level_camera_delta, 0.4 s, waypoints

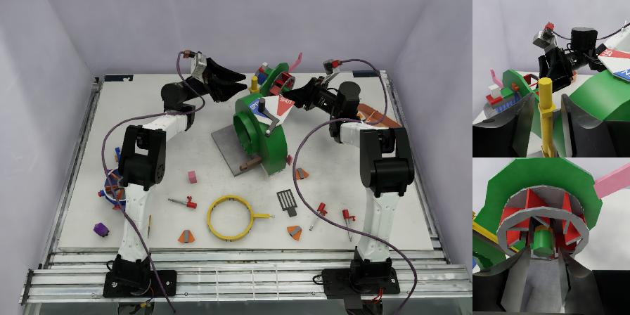R 155 807 713, -75 0 66, 56 55 62, 33. L -2 707 672, 94 -33 10, 11 1 -99, 31. Camera 971, -2 86 51, 100 2 0

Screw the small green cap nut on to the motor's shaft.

R500499501500500500467 L500500500500500500501
